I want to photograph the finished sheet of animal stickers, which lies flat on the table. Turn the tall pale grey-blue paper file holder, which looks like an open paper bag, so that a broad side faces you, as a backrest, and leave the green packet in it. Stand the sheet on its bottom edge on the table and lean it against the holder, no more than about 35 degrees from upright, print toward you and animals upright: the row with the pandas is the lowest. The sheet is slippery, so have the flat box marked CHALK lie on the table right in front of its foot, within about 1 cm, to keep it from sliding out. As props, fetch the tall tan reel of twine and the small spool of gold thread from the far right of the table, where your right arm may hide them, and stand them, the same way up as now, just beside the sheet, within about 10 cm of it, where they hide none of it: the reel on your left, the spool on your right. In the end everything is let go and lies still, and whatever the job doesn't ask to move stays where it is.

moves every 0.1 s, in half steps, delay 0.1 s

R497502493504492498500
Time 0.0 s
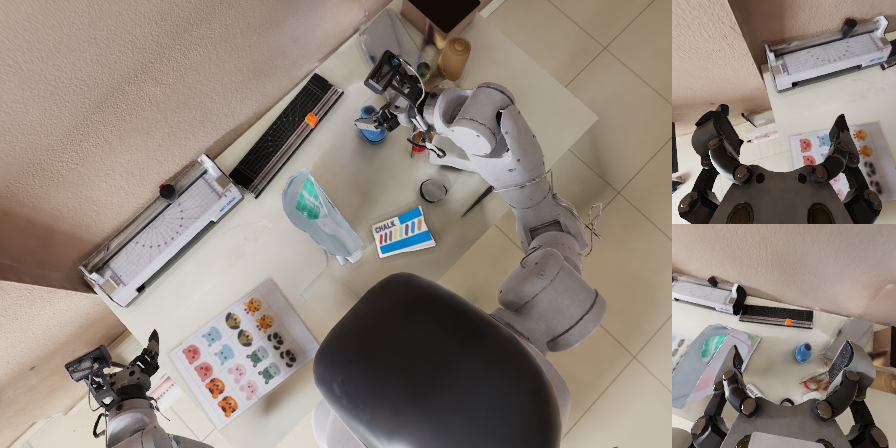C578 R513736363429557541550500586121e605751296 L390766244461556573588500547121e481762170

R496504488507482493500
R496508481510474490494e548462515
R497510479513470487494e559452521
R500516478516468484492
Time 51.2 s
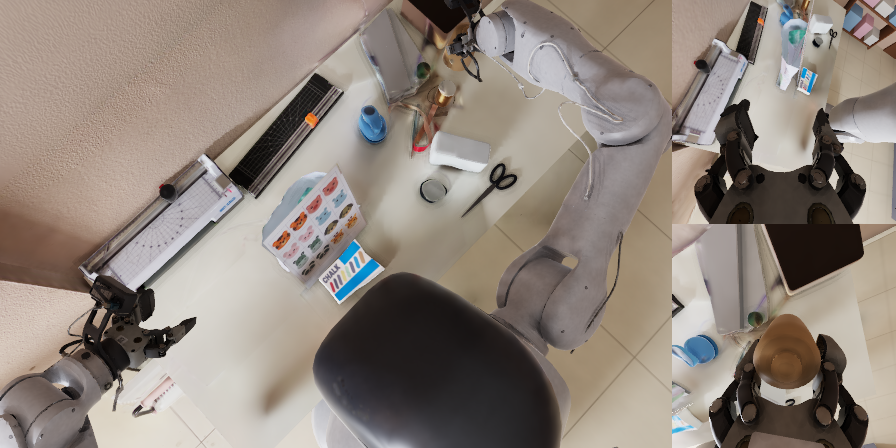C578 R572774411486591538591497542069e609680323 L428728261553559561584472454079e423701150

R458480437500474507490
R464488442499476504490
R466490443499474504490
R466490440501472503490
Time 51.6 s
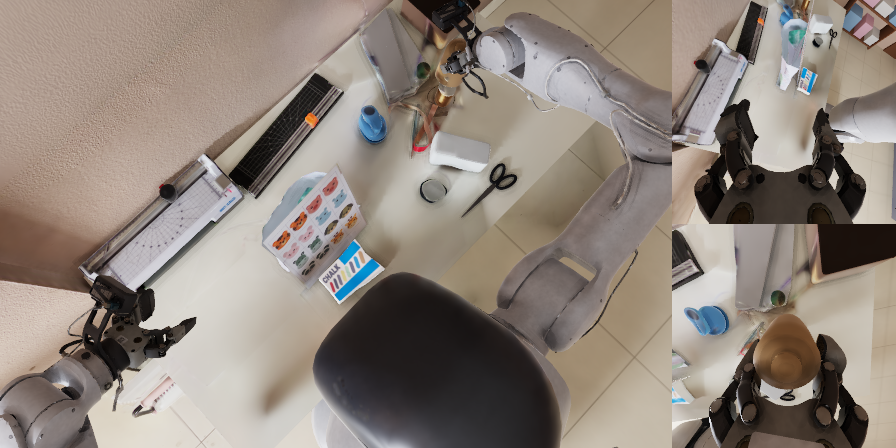C578 R565772399477591534581499558070e619680317 L428728261553559561584472454079e423701150

R469492443501476503490
R471488444502474501490
R471488439502472501490
R475492444502474501490
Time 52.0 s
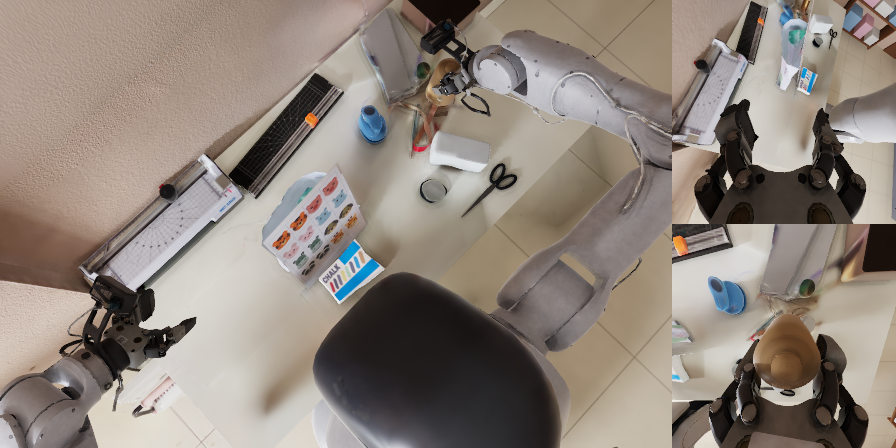C578 R558771386470591528569500572070e621676313 L428728261553559561584472454079e423701150

R478494444501474498490
R475494437501472498490
R476496443500474500490
R479498442500474500490
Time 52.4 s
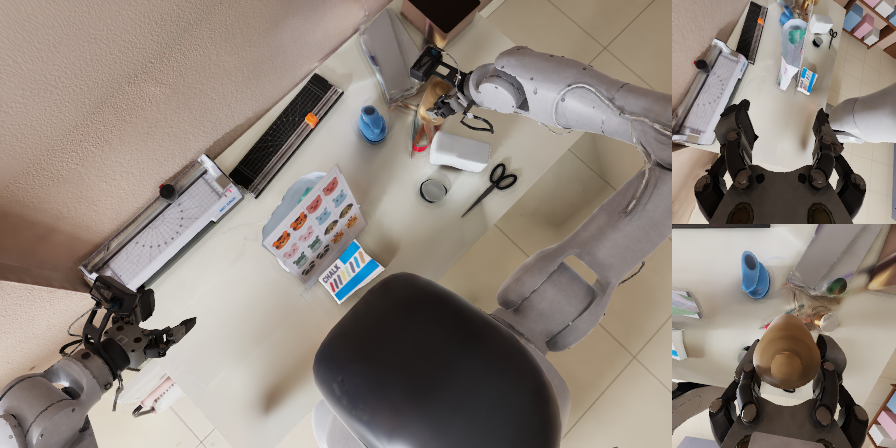C578 R553771374465591522554500584069e621670311 L428728261553559561584472454079e423701150

R478500437502472501490
R482500444500476500490
R485502444500476500490e490472493
R481502439502474501490e487472494
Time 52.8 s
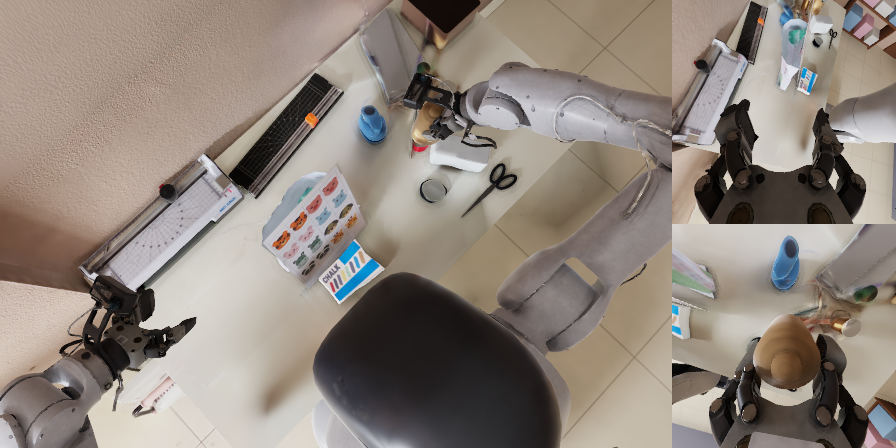C578 R548771362461590516537499593069e620666309 L428728261553559561584472454079e423701150

R486508432498474499490
R487510431498474499490
R485510429500472500490
R485510434500474500490
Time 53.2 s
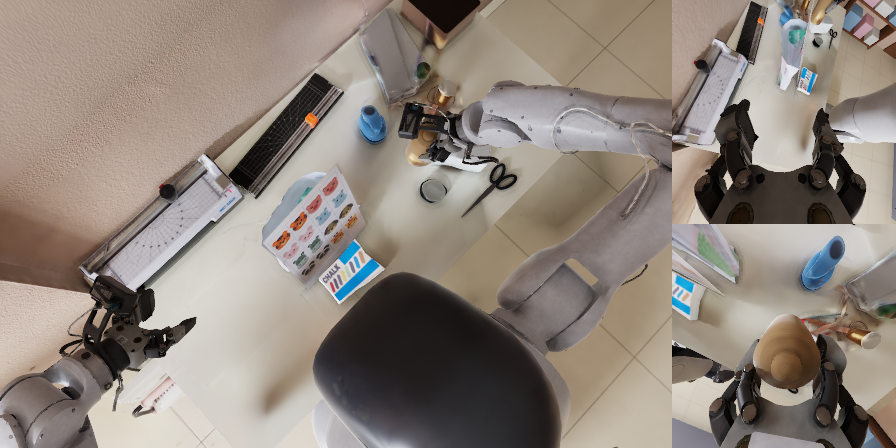C578 R545773348459591508518499598069e619662308 L428728261553559561584472454079e423701150

R486510435500476500490
R487514431498474499490e486488503
R491514436497474501490e484490506
R489514434498472499490
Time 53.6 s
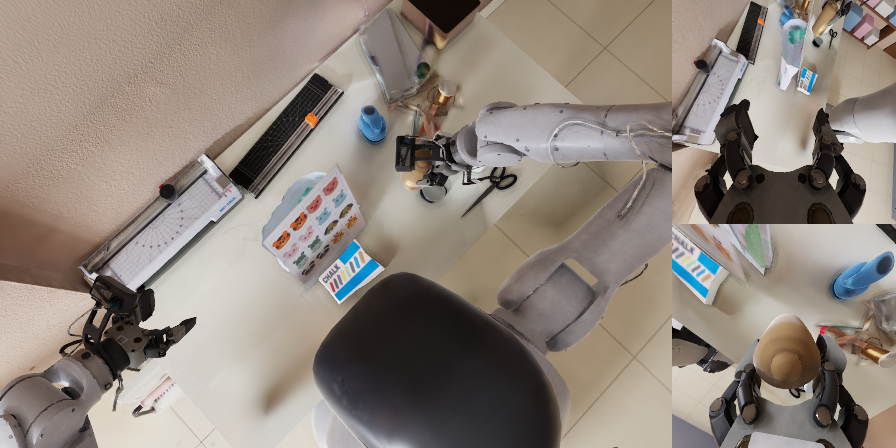C578 R542776335458591500499499600069e618661309 L428728261553559561584472454079e423701150

R484514431498472499490
R482512437499476502490
R478512439499478502490
R472512435500478500490
